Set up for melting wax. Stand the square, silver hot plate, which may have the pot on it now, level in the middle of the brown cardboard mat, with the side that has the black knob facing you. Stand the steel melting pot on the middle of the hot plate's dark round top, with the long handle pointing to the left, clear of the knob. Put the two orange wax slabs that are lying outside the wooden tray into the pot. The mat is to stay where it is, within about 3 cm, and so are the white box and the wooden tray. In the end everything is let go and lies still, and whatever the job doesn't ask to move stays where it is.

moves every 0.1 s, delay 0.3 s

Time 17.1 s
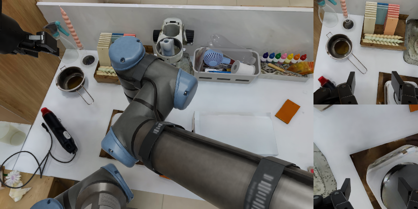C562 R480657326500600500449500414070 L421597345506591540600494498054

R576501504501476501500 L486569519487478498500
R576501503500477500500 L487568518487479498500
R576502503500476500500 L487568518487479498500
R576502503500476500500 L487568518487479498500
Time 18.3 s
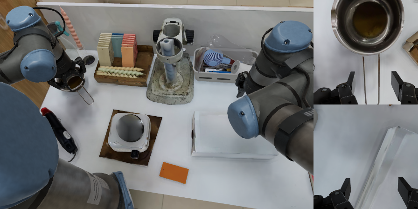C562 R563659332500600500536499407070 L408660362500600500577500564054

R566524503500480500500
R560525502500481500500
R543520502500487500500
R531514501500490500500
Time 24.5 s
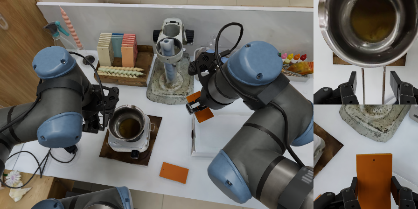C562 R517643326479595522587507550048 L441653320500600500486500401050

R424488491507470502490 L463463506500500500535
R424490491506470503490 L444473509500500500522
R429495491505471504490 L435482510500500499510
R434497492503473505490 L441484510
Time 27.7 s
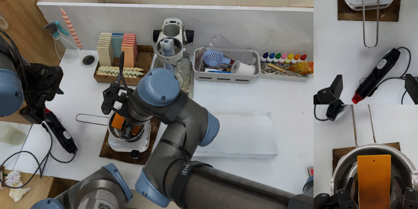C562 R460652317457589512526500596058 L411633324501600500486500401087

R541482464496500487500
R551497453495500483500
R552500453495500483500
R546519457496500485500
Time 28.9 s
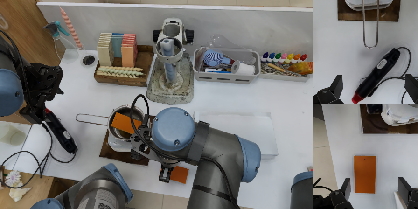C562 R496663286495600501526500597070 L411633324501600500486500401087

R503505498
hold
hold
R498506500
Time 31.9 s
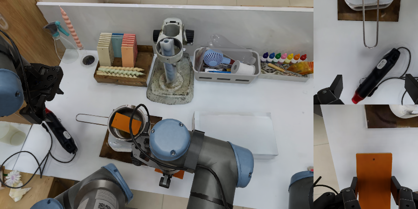C562 R495665285496600501528500596048 L411633324501600500486500401087

R460450540504500514490
R453466547505499517490
R448476551505499518490
R451494549505499517490
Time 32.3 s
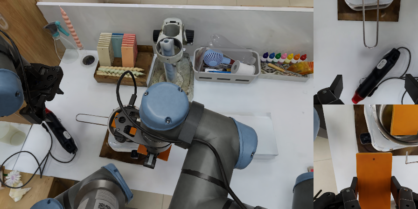C562 R483644296482598505528500596048 L411633324501600500486500401087

R454503545505500516490
R473525527503500509490
R489540512501500504490
R501540500
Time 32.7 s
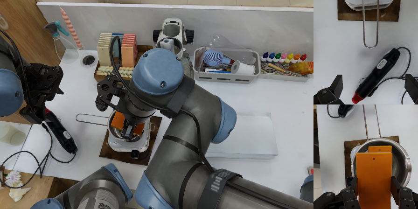C562 R465637313461592510526500596048 L411633324501600500486500401087

R501529501
R500513501500500500514
R501506501500500500510
R501500500500500500510
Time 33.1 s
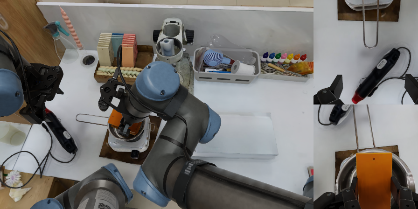C562 R460649317456589512526500596048 L411633324501600500486500401087

R501500500500500500507
R502491500
R503481500
R511460498500500499529
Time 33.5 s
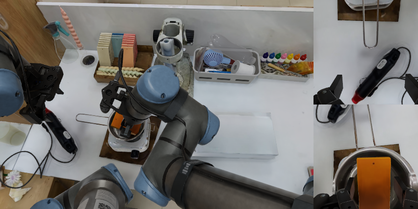C562 R460651318456589512526500596059 L411633324501600500486500401087

R518447496500500498529
R533443493499500494529
R543450491498500491517
R539464492498500492505
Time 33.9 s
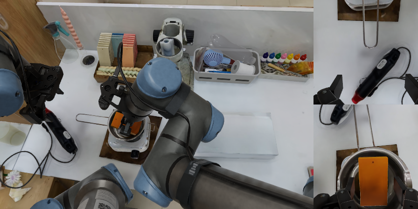C562 R462642317457590511526500597065 L411633324501600500486500401087

R528474494498501495500
R513488498
R506494500
hold
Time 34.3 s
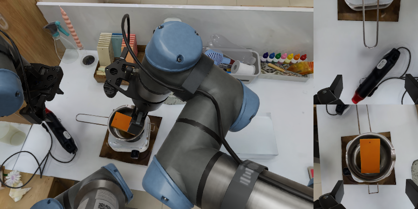C562 R475626314466593509526500597088 L411633324501600500486500401087

hold
hold
hold
hold
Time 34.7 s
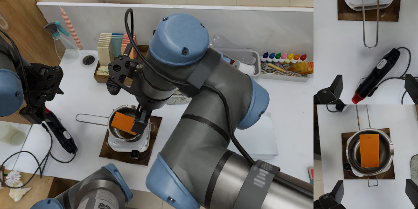C562 R478624314467594509527501596088 L411633324501600500486500401087

hold
hold
hold
hold
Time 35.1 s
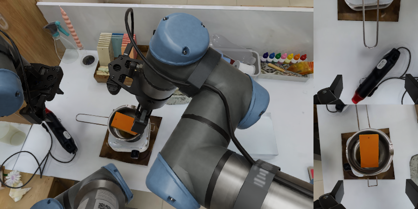C562 R478624314467594509527501596088 L411633324501600500486500401087

hold
hold
hold
hold
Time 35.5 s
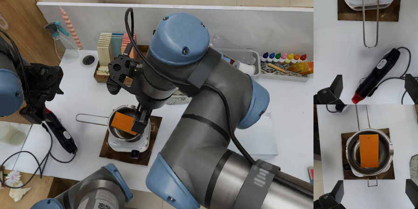C562 R478624314467594509527501596088 L411633324501600500486500401087

done
